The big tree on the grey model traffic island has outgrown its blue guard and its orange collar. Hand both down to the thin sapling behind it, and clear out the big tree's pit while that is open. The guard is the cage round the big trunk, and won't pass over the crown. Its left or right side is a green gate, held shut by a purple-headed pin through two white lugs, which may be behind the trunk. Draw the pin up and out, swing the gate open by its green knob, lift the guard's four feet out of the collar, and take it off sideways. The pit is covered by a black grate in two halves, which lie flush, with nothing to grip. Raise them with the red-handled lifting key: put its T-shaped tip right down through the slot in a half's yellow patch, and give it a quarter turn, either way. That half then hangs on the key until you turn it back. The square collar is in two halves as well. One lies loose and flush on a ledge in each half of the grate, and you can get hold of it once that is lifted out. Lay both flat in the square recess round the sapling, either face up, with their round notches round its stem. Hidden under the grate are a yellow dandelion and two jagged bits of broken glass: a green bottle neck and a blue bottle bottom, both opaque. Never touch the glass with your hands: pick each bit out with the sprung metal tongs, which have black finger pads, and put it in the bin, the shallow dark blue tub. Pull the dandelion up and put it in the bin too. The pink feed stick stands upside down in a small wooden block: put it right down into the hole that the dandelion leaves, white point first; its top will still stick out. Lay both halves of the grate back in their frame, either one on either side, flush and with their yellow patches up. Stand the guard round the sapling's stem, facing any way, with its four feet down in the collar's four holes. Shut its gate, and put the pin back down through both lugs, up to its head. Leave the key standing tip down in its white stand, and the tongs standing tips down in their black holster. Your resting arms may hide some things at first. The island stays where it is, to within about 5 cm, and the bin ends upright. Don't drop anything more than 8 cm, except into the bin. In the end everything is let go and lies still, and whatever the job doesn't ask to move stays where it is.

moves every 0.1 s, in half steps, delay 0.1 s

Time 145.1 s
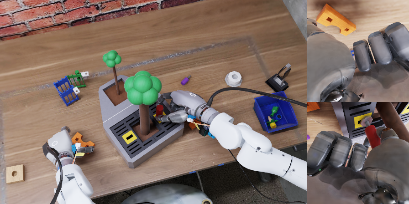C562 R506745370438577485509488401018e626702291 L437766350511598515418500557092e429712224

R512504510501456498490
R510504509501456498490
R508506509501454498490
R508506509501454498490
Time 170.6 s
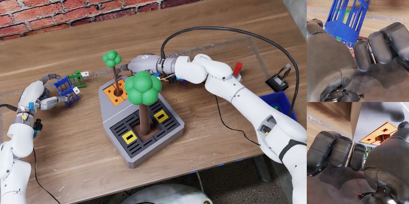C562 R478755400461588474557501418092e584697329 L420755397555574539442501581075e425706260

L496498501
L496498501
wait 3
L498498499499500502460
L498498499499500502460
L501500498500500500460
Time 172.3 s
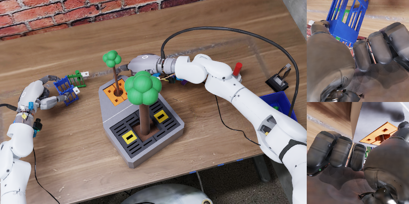C562 R478754400461588474557500418084e585697329 L420754397554575539441501581050e425706258

R528448519501500498492 L527428500
R545442531 L549412498
R573436549503498497500 L578400492
R593436560506494495500 L589404490
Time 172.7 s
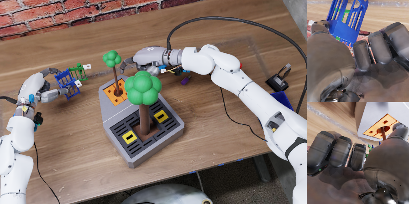C562 R486744404463589473558499419075e589692331 L427739397554575539440501580050e424707252

R601444566506496495500 L594434479
R597448565504498495500 L594462474502502499490
R573462549 L594502472
R552472537503500497500 L597522475
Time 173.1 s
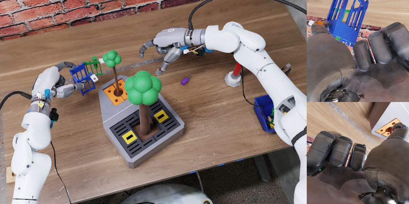C562 R504734415466590474560500420075e591684336 L444729393554574540441499580050e426711246

R524488516 L592528478
R508496507 L586520480
L572510497
L566508510
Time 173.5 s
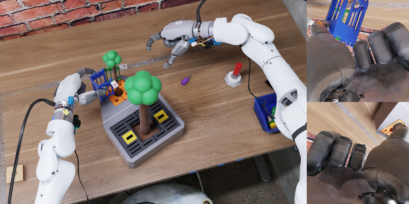C562 R507733417466591475560500420075e590681338 L459734390554574540441500581050e431715244

L553504518
L544500520
L523500513
L511500505
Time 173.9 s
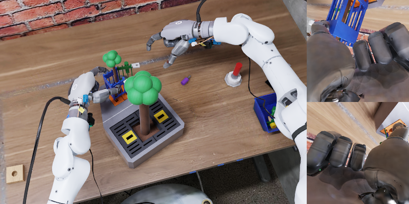C562 R507733417466591475560500420075e590681338 L468735393555574539441500581050e435716247

hold
hold
hold
hold
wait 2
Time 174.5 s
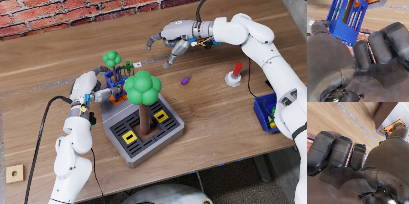C562 R507733417467591475560500420075e590681338 L468735393555574539441500581050e435716247

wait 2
L498502499
L498504499
L500506500
L501508498
L501514498
L502518499
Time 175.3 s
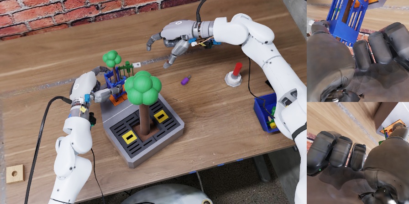C562 R507733417467591475560500420075e590681338 L467735394554574540441500581050e435716247

L503524497
L503524497
L501518496
L501508496
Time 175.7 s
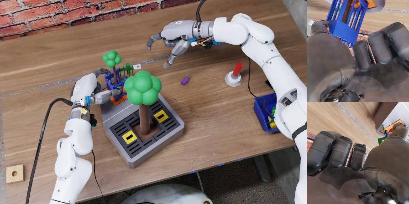C562 R507733417467591475560500420075e590681338 L467739393554574540441500581050e436717247

L502502499
hold
hold
L503502497
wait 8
R484502491497496503519
R465506483496494505519
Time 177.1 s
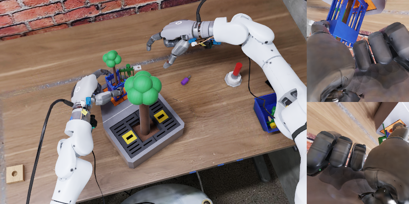C562 R506733417466590474561500421083e588681338 L468739393555574540441500581050e436717247

R436512470494492506511
R419516463493490508500
R424524462493490508500
R442532472494494505500
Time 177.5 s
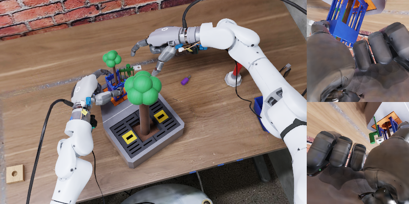C562 R493735410464588468566500425092e581682339 L468739393555574540441500581050e436717247

R472538483498502501500
R490536486499506502500
R505526483499514502500
R504514480498512499500
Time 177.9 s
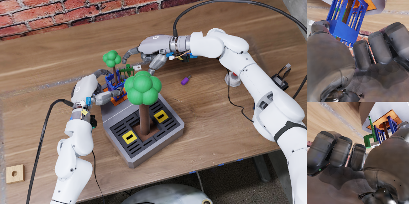C562 R488742408461587469563500422092e581686336 L468739393555574540441500581050e436717247

R504502472499516502500
R501496469499522502500
R507502462499526502500
R499500456499524502500
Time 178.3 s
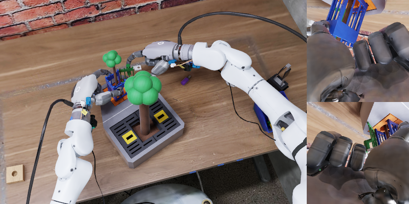C562 R490742404457587475550500413092e596696327 L468739393555574540441500581050e436717247

R499500456499524502500
R494500456499524502500
R493500460499524502500
R491500460499522502500
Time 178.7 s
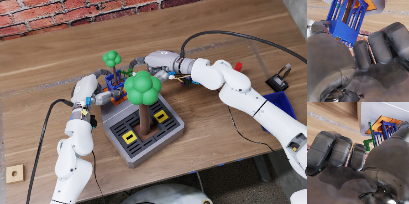C562 R490742398453587483534500406092e604702316 L468739393555574540441500581050e436717247

R491500462499522502500
R492500466500522500500
R489500467498520501500
R491500476498510501500
